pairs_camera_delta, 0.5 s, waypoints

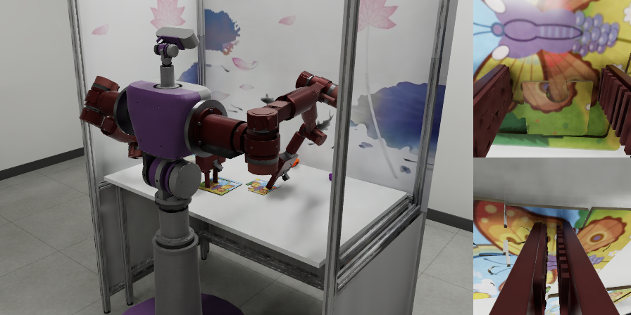R 139 119 2086, -45 81 38, -44 16 -88, 4. L -108 107 2118, 0 94 35, -53 29 -79, 49. Camera 845, 0 -94 -34

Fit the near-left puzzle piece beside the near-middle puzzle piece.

R: rotation rx=+0.0 ry=+0.0 rz=+0.0 grip=-1 | L: position x=+0 y=+4 z=+3 rotation rx=+0.1 ry=+0.0 rz=+0.2 grip=-1
